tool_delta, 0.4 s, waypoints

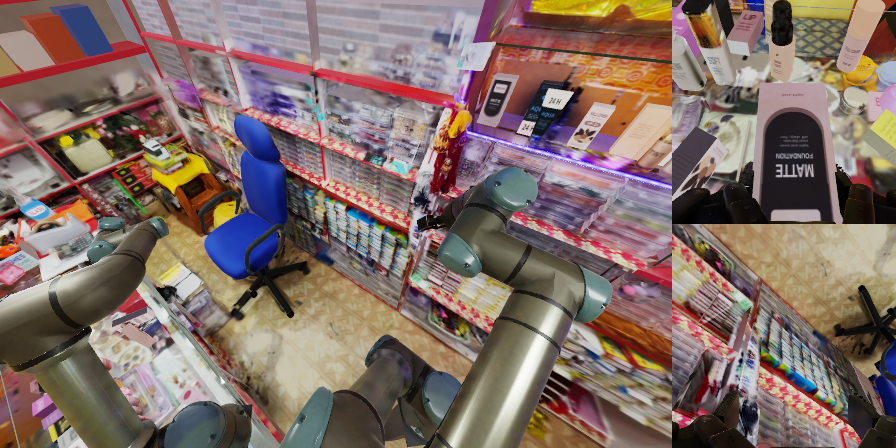R 273 552 481, -4 87 50, -100 0 -9, 87. L -916 897 459, -32 82 -47, -82 1 57, 61. Camera 980, -2 74 67, 100 3 0

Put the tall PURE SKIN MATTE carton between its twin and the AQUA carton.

L495497472497494498499
